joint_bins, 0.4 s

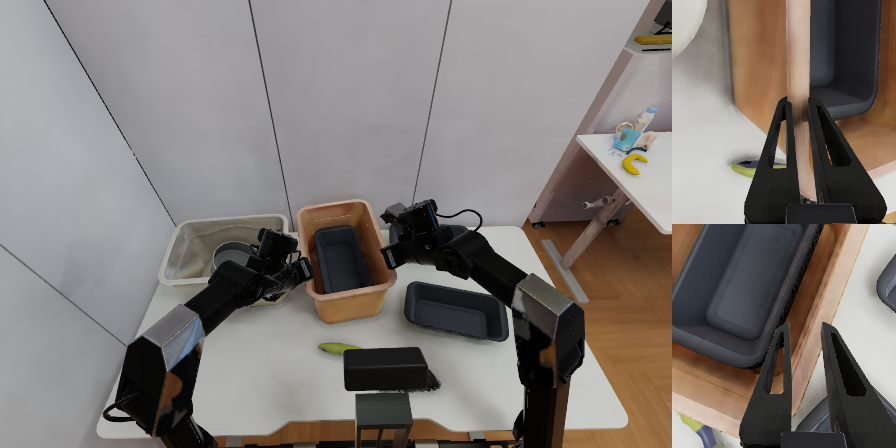R joints 33 111 -109 40 0 3, 401 -72 214, 61 39 -68, 51 -86 -4, 21. L joints -28 98 -85 33 -3 -47, 354 128 178, 54 -37 -75, 13 -85 51, 12. Camera -83 43 815, 69 1 -72, -2 -100 -3

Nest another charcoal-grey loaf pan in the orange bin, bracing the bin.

84 107 177 108 189 77 75 128 128 128 128 128 128 0
